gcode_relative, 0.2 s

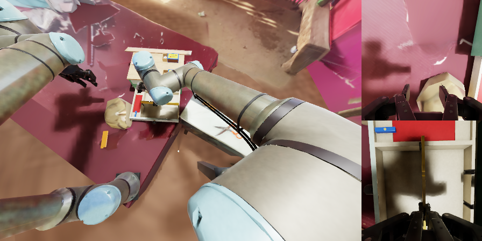R 492 115 86, 0 -1 -100, 99 -12 0, 5. L 554 487 188, 0 2 -100, 5 -100 -2, 56. Camera 180 -2 680, 30 -3 -95, -3 -100 2

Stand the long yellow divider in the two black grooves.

T1 G91 G1 X-0.9 Y0.6 Z-1.3 A-2.3 B0.1 C0.5 S0.2
T2 G91 G1 X0.0 Y0.0 Z0.0 A0.0 B0.0 C0.0 S55.8
